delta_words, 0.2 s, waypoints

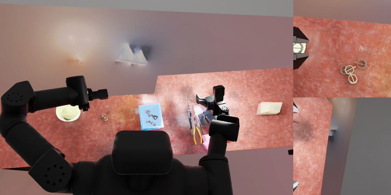R 339 1120 455, -18 57 80, 97 -2 23, 107. L -326 1178 387, -15 99 0, 24 4 -97, 19. Camera 1259, 1 94 35, 100 -1 0

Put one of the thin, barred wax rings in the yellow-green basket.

L right 2 up 5 near 3 tipaway 1 ccw 4 tipright 2 close 11
